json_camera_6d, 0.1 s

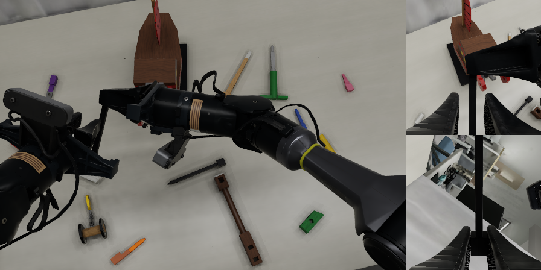R -140 -57 691, -96 -18 21, -24 18 -95, 14. L -169 -15 645, 27 -45 85, 93 33 -12, 23. Camera 904, 0 -33 -94
{"right": {"position": [-0.140, -0.057, 0.691], "rotation": [-0.130, 0.967, 0.219, -0.238, 0.184, -0.954], "gripper": 0.014}, "left": {"position": [-0.169, -0.015, 0.645], "rotation": [0.230, -0.829, -0.509, 0.935, 0.334, -0.121], "gripper": 0.023}}

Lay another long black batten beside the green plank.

{"right": {"position": [-0.143, -0.059, 0.670], "rotation": [-0.138, 0.959, 0.247, -0.206, 0.216, -0.954], "gripper": 0.000}, "left": {"position": [-0.169, -0.015, 0.645], "rotation": [0.231, -0.828, -0.510, 0.934, 0.336, -0.121], "gripper": 0.022}}
